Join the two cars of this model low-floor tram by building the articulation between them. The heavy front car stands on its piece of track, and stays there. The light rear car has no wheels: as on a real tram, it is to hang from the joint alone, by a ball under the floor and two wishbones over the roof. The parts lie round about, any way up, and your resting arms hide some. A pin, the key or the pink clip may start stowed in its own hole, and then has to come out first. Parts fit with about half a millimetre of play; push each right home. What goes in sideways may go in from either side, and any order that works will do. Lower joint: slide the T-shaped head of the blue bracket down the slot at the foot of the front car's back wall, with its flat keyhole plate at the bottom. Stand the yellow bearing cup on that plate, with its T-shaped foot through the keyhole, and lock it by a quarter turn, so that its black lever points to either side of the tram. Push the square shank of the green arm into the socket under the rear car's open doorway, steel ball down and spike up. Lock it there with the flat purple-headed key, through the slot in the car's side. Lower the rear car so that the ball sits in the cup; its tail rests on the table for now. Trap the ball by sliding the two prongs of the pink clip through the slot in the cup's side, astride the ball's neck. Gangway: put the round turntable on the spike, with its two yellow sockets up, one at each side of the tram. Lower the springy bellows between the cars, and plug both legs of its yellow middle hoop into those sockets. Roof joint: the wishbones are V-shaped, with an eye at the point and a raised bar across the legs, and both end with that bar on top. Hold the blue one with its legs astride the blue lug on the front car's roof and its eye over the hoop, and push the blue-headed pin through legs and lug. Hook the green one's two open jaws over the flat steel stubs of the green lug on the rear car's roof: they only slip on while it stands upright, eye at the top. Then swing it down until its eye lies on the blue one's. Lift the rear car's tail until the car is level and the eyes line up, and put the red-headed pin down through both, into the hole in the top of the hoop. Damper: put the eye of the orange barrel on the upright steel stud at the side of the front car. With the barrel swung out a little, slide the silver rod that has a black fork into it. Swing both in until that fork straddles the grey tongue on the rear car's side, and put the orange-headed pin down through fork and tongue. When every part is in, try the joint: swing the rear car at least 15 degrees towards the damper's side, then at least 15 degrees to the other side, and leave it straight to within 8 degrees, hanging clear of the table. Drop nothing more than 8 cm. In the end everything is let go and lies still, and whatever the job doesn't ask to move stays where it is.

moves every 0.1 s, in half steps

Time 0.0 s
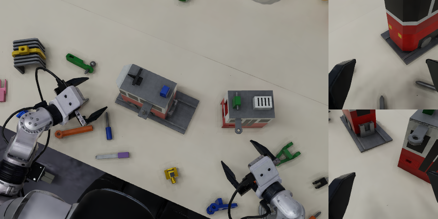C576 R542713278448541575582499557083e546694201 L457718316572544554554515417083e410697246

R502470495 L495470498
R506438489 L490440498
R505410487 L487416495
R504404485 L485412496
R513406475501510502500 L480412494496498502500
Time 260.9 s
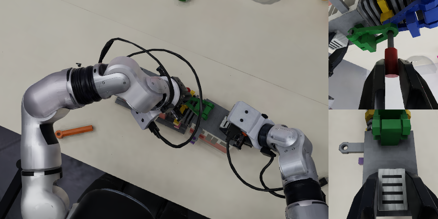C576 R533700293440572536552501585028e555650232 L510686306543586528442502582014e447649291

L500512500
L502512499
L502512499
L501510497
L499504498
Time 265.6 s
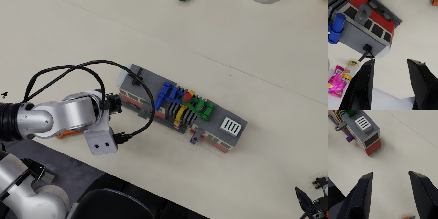C576 R566673256474567569594502534041e549652192 L467684299511594532405519477037e416647277

R498494481496508495500e487492486 L409542492471420499500
Re495486498 L414546492471422499500
R495498502 L414550492471420499500
R494490507 L417556491474422501500
R497498503 L417560491477420502500
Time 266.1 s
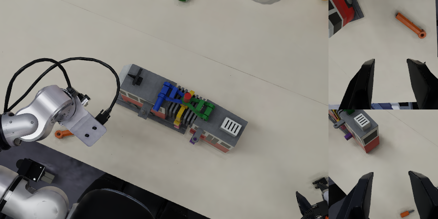C576 R566672255476569569595500532041e548652190 L449693297497599515435510425037e409649269

R498504501 L421566489480420500500
L424570485482420499500
L429578483484418498500
L432584480486418498500
L443580479490426498500
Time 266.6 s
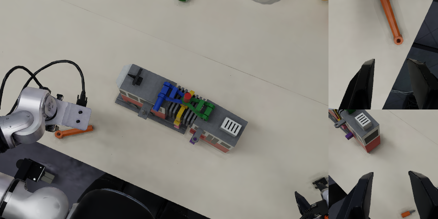C576 R566672255476569568594501533041e548651191 L435709295495600502488502401037e407650265

L452574475494436496500
L465562476497450497500
L474554476497460497500
L481550482497474499500
L487552486496484500500
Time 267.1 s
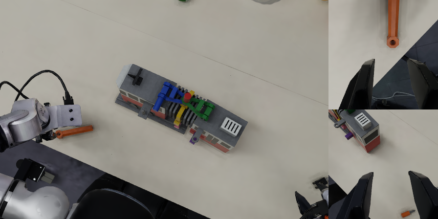C576 R566673255476569568594501533041e548651191 L430720292498600501520502402037e406650265

L493536490496494500500
L494520492
L495508493
L492506492
L492506492
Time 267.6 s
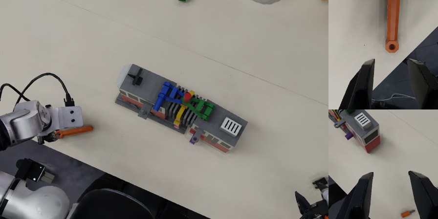C576 R566672255476569568594501533041e548651191 L430723292499600500521501402037e407651266

L492506492
L496504495
hold
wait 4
L500512500
L500522500
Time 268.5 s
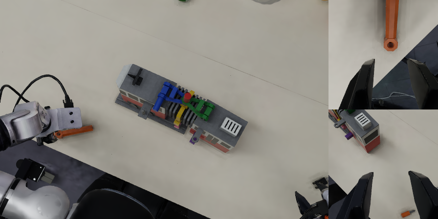C576 R566673255476569568594501533041e548651191 L429724291498600499521500402037e407651266

L502530499
L503530501
L503520501
L503516501
L502516499
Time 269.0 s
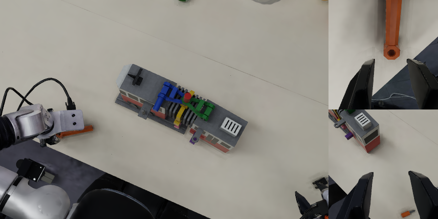C576 R566672255476569568594501533041e548651191 L429730291498600499521500402037e408652269

L502518499
L503516501
L503516501
L503516501
L502514499
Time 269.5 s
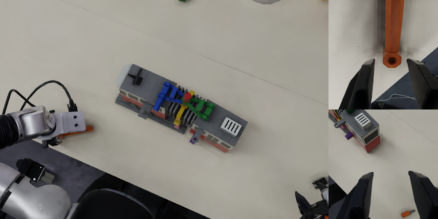C576 R566672255476569568594501533041e548651191 L429734291498600499521500402037e409654271

L502506499
L502502499
hold
hold
L502500499500500500463
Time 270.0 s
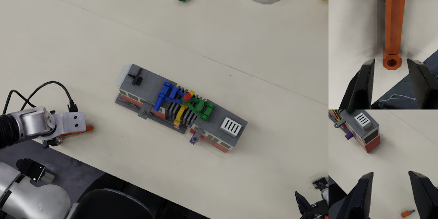C576 R566672255476569568594501533041e548651191 L429734291498600499521500402030e409654272

L500500500500500500463
L500500500500500500477
L500500500500500500481
L500500500500500500481
L500500500500500500481
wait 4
L500480500
L500462500
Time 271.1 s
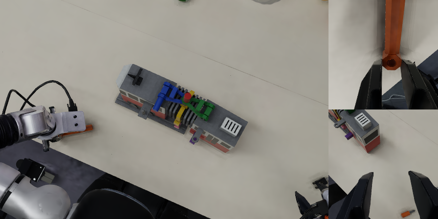C576 R566672255476569568594501533041e548651191 L429734291498600499522500402019e409654271

L503450503501506497490
L506452504501512497490
L522444506497526493490
L539432509495538489490
L572416514498552486490
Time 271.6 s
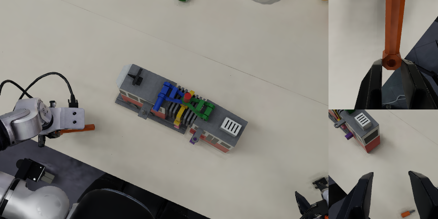C576 R566672255476569568594501533041e548651191 L434720291504600496507496400019e408651267

L596408519501558487490
L618410520501560488490
L623416520503554492490
L627426521504550494490
L625430526507544495490
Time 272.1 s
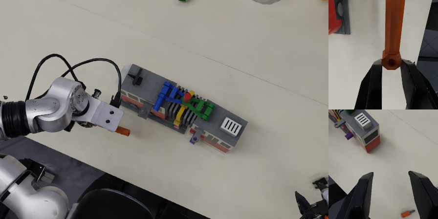C576 R566672255476569568594501533041e548651191 L460703294508599492462495408019e417649279

L619440526510540498490
L612444527513534499490
L599456526513530501490
L587466525512528503490
L558484523512522508490
